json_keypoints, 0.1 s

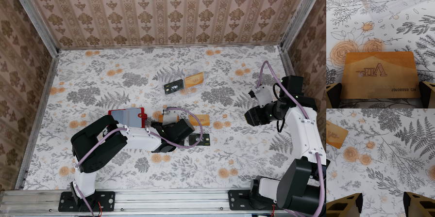R 277 -314 137, 40 26 -88, 43 -90 -7, 45. L 297 5 20, 74 0 -67, -5 -100 -5, 84. Camera -162 -1 947, 50 3 -86, 0 -100 -3
{"right": {"points": [228.2, -345.3, 242.3, 262.7, -284.6, 139.5, 290.8, -342.7, 134.9]}, "left": {"points": [208.7, 5.0, 101.2, 295.1, -47.1, 17.9, 299.8, 56.8, 22.9]}}

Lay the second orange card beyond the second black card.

{"right": {"points": [229.6, -347.1, 256.3, 270.2, -290.1, 153.4, 297.8, -349.9, 152.3]}, "left": {"points": [209.9, -2.3, 94.1, 303.2, -47.9, 18.1, 303.8, 45.2, 19.9]}}
